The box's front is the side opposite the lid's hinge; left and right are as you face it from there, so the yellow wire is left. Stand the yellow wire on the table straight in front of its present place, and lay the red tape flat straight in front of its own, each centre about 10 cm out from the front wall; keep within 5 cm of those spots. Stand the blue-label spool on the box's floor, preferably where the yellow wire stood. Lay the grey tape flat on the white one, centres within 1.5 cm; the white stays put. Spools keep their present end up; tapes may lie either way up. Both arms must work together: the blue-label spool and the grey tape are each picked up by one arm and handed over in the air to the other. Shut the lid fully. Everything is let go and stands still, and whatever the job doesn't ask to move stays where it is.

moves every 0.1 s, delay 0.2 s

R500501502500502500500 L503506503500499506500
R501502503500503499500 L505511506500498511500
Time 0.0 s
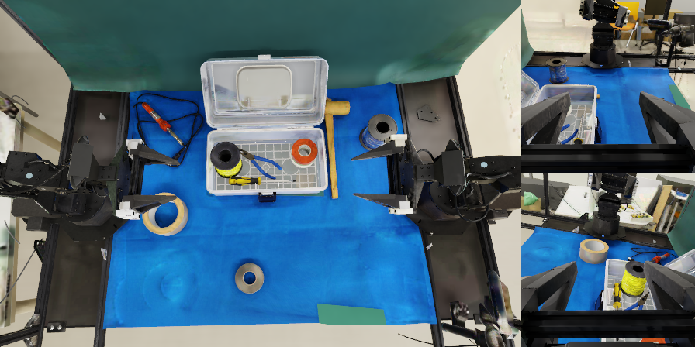C574 R546654289400502497497482598063 L460654287600502499500497400062

R501502503498505500500 L509516510500496517500
R501502502497506500500 L512515513501495519500
R502504505495509500500 L513517514501495521495
R503507508494512499500 L513517514500495521495
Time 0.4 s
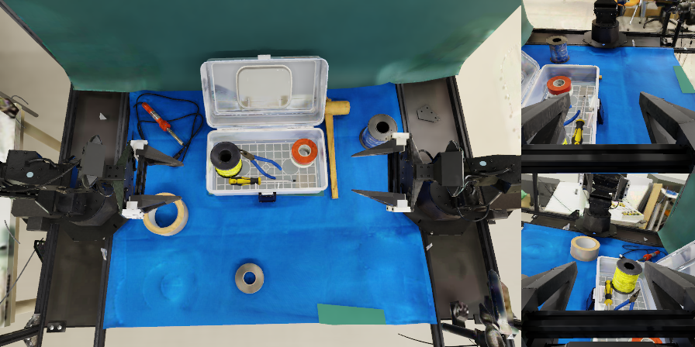C574 R546654292400502503502478598063 L461660289598518501502496400062

R505512512494517498500 L513516514500495521495
R506515514494520497500 L513516514500495521500
R509520515495522497500 L513516515499495521500
R511520516496523497500 L512516515499496521500
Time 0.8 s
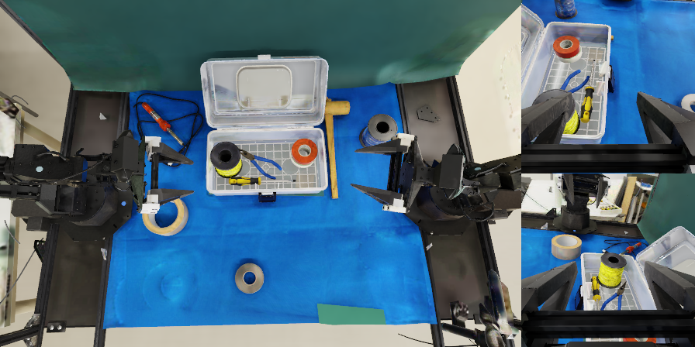C574 R548656295402503519519482597063 L465668293589544506508497400057

R513522515498522498500 L512516515499496521495
R513521515498522499500 L513515514499496520495
R514522514498522499500 L513515514498496520495
R516523513498522499500 L513515515498496520500
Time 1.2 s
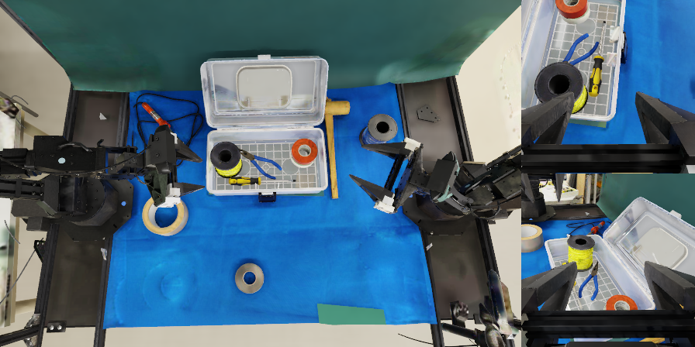C574 R551663302412508546545486588063 L468676297573568508513498401053

R517523512498522500500 L512515515498496520490
R517523511498521500500 L512514515498497520491
R517523510497521501500 L513514515497497520495
R517524510497521501500 L513513515497497520500
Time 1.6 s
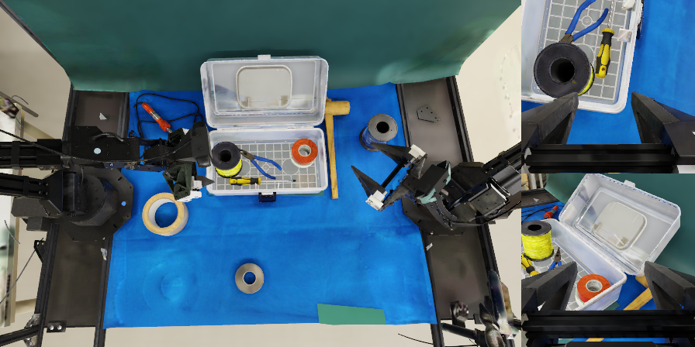C574 R558673308429511570568487572063 L472684301551586507517498401045

R517526509497521502500 L513514515497497520500
R518527509497522502500 L512514515497498520500
R519528509497522502500 L511511514497498517500
R520529511497522502500 L510508513497498515500
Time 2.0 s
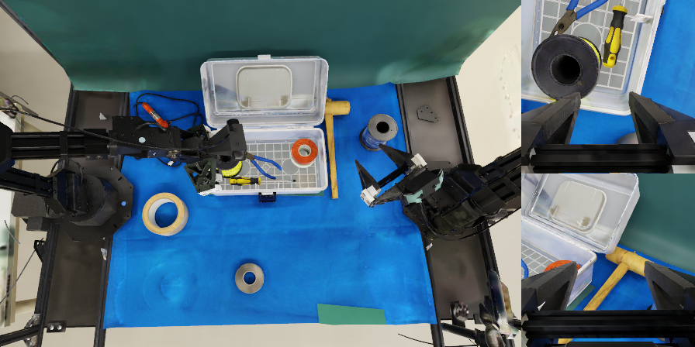C574 R565682313450514586585489551063 L475692305525597504521498402042

R519529511496522502500 L508501509499499508500
R520530511496523502500 L505495506
R519531511496523503500 L504492505
R518530511496521503500 L504490504
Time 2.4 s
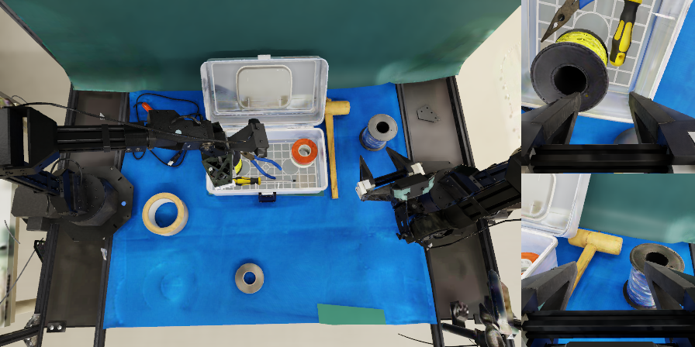C574 R572693317476516596596492525063 L478697307508600500523498403042

R512520507497514502500 L503490504
R510517507498512502500 L503491504
R508516507498511503500 L503492504
R508515507498511503500 L502493503
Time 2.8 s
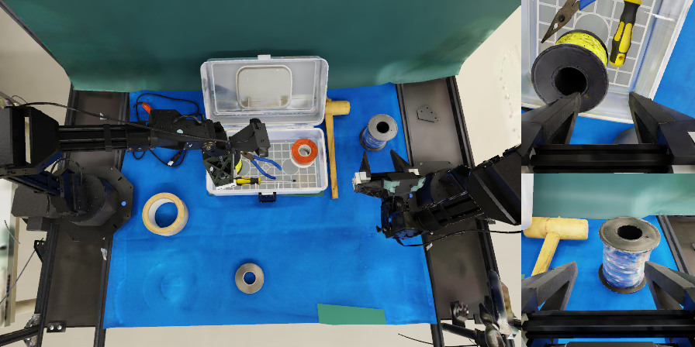C574 R578702321499519598600494502063 L478697307507600500523499403042

R506512506498510503500 L501494501
R504510505498508503500 L501496500
R503508505498506503500
R502507504499505503500
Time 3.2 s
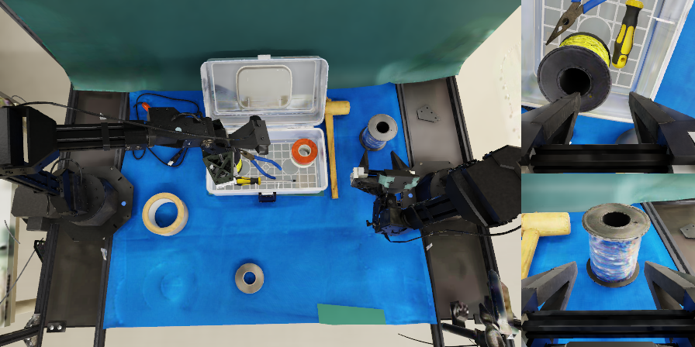C574 R581707323511521597599496490063 L478696308509600501523499403042

R502506504499504503500
R502506504499504503500
R502506504499504503500
R501503503499503502500
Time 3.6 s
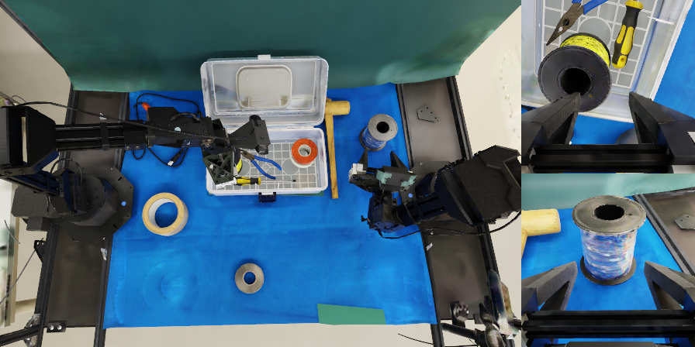C574 R582710325517522596599497483063 L479695308509600501523499403042

hold
hold
hold
hold
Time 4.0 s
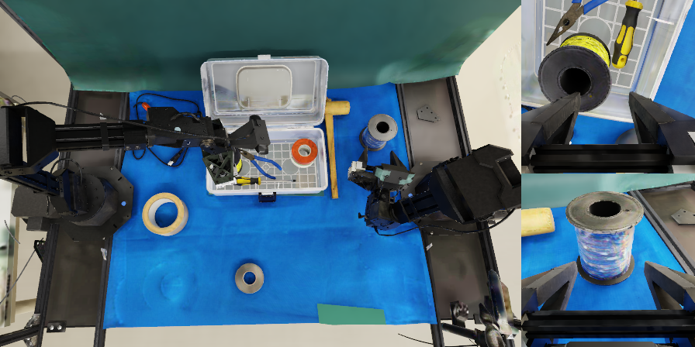C574 R583712326520523595598498480063 L479695308509600501523499403042

R499503508500498501500 L499502504499499500500
R499507516 L499504508499498500500
R502506522 L499509508
R506503524 L500513505
R507501517 L499513500
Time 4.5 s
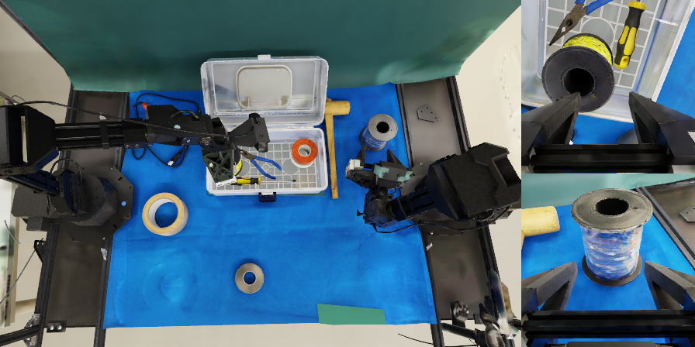C574 R581713328518524595598500481063 L479695310510600501524498403042

R507500515 L498517499
R507500514 L497521499
R508500515500499499500 L496522499
R507500510 L495518498499500503500
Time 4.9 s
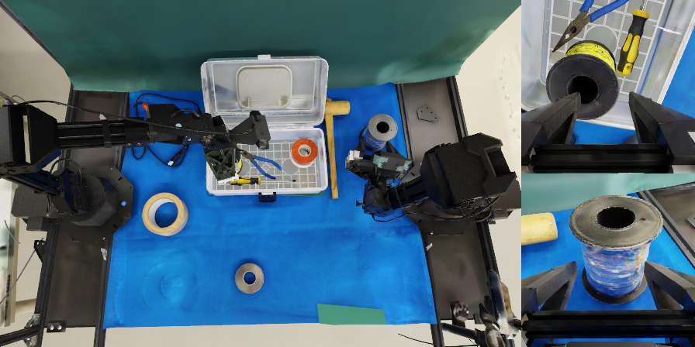C574 R582714334518525595598500481063 L480697311512599501524498403042

R505500506 L495517498
R504499504 L495518497499500503500
R504499504 L495519497500500503500
R504499504 L495518497500500503500
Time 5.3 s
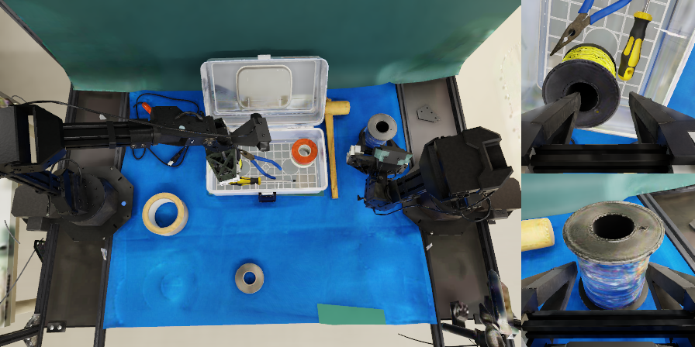C574 R583714338518525595598500481063 L480700311512599501524498403042

R504499503 L495516497499500503500
R504499502 L495515497499500503500
R504499501 L494515497499500503500
R504499501 L494514497499499503500
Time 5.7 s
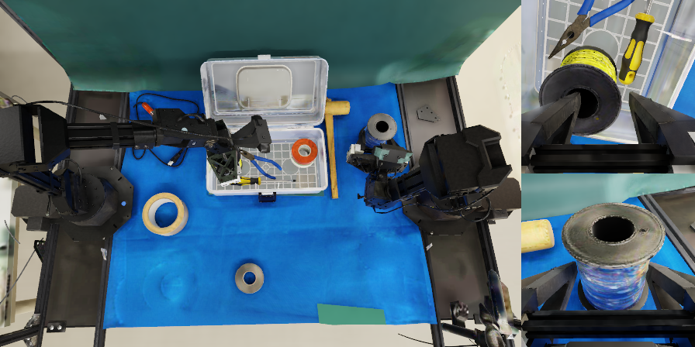C574 R583714339518525595598500481063 L481702311512599502524499403042

R504499501 L494512497499499503500
R504499501 L494511496499500503500
R502499500 L494510497499500503500
L494510497499500503500
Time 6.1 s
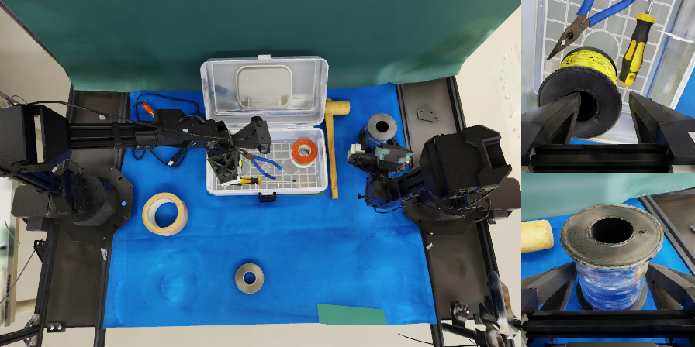C574 R583714339518524595598500482063 L481703311512599502524499403042

L495510497499500503500
L496508497
L497505498
L499502499
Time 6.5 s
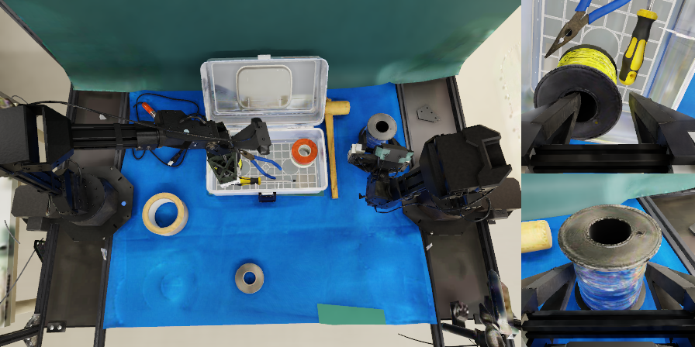C574 R584714339518524595598499482063 L480705311510599501524498403042

hold
hold
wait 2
R500500501500500500460 L500500500500500500460
R500500500500500500460 L500500500500500500460
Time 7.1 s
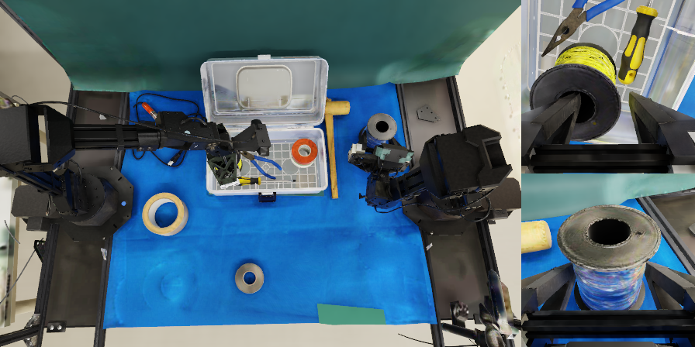C574 R584714339518524595598499482063 L479706310510600501524498403042

R500500500500500500460 L500500500500500500472
R500500500500500500460 L500500500500500500476
R500500500500500500460 L500500500500500500476
L500500500500500500476
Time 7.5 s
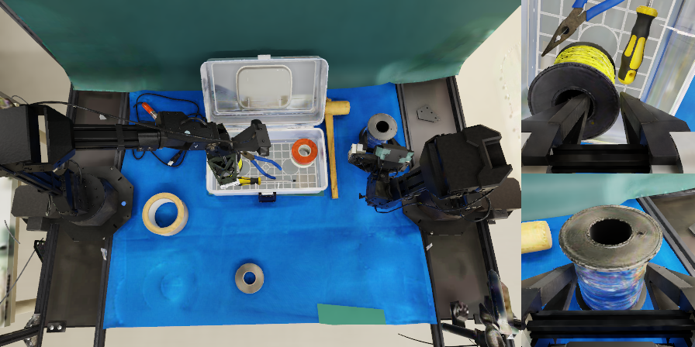C574 R584714339518524595598499482059 L479706310510600501524498403024

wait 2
R495486498500495500490 L504484499
R489472496500489500490 L508467499
R481463489501483500490 L510448489501504499490
R475461483501478500490 L510434481501506497490
R471465479501477500490 L508437470501509495490
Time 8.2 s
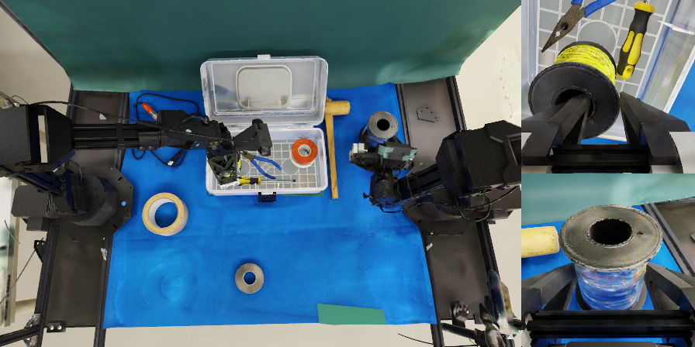C574 R582709338511525596599499489059 L479702309506600500524498403024

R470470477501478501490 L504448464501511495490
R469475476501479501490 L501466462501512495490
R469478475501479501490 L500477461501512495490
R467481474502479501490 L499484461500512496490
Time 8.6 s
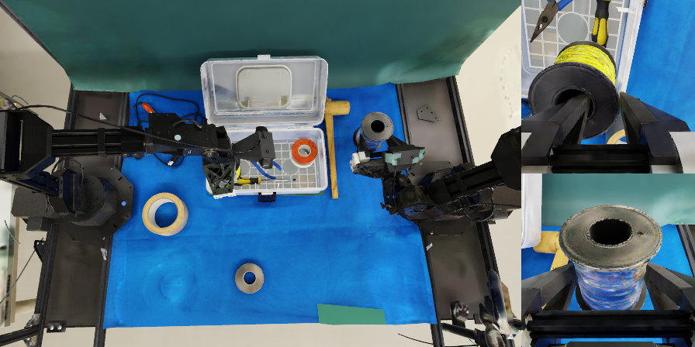C574 R573698331487526596599499514059 L479687299505600499512498401024

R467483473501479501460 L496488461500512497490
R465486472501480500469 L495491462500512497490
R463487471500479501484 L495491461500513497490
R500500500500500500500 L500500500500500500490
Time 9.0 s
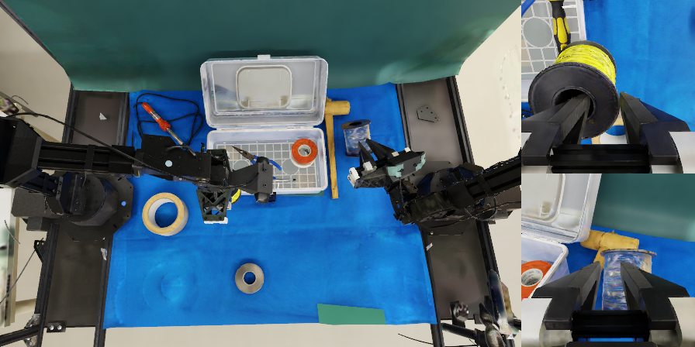C574 R564691323464525590593498537010 L479685284506600498497498400024

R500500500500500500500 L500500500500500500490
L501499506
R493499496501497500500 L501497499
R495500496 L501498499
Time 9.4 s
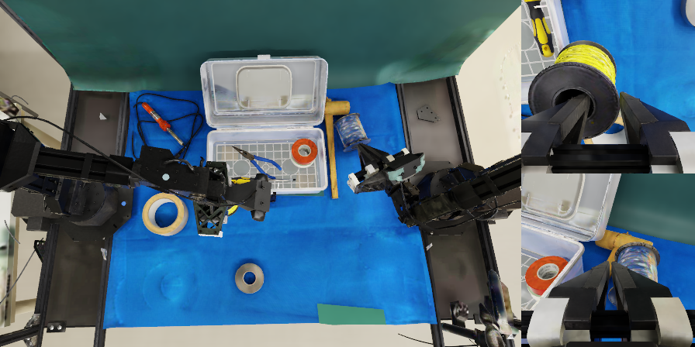C574 R562690321459525588590498543000 L478685280505600497492498400024

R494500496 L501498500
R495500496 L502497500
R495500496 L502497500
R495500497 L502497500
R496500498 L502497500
